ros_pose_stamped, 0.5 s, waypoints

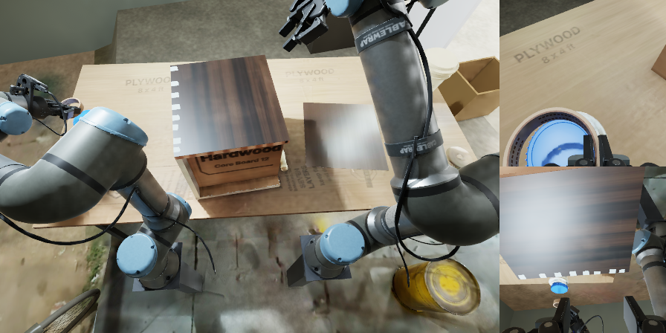R 389 -132 618, -3 61 -79, -100 -5 0, 49. L 504 572 279, 55 -38 -74, -56 -83 1, 8. Camera -162 -15 1014, 48 -3 -88, -6 -100 0
right_pose: {position: {x: 0.3887, y: -0.1322, z: 0.6180}, orientation: {x: -0.687, y: 0.651, z: 0.236, w: 0.223}}
right_gripper: {position: 0.0493}
left_pose: {position: {x: 0.5041, y: 0.5723, z: 0.2791}, orientation: {x: 0.894, y: -0.271, z: 0.341, w: 0.108}}
left_gripper: {position: 0.0082}

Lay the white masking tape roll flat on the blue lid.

right_pose: {position: {x: 0.3888, y: -0.1322, z: 0.6181}, orientation: {x: -0.686, y: 0.651, z: 0.236, w: 0.223}}
right_gripper: {position: 0.0494}
left_pose: {position: {x: 0.5113, y: 0.5674, z: 0.2567}, orientation: {x: 0.894, y: -0.271, z: 0.341, w: 0.108}}
left_gripper: {position: 0.0004}
